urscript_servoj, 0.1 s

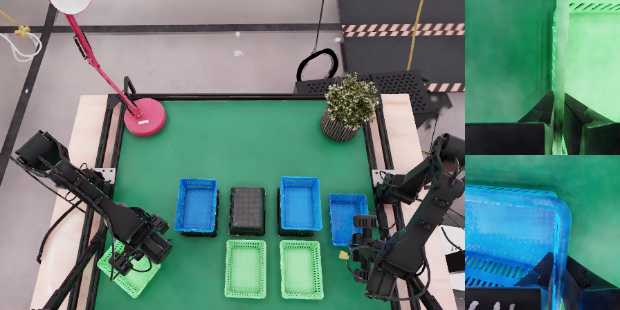R joints 65 89 45 -54 19 -114, -158 -320 38, 27 24 -93, -96 2 -27, 3. L joints -37 93 48 -46 14 -2, -184 293 38, -19 15 -97, -79 56 24, 3. Camera -310 -11 1049, 40 4 -92, 2 -100 -3
servoj([1.1410, 1.5611, 0.7886, -0.9481, 0.3285, -1.9853]) # right
rq_move(247) # right
servoj([-0.6483, 1.6146, 0.8318, -0.7983, 0.2434, -0.0295]) # left
rq_move(246) # left

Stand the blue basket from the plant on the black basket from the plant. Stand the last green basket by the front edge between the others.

servoj([1.1412, 1.5195, 0.8380, -1.0375, 0.3290, -1.9845]) # right
rq_move(255) # right
servoj([-0.6447, 1.5802, 0.8654, -0.8517, 0.2429, -0.0580]) # left
rq_move(255) # left
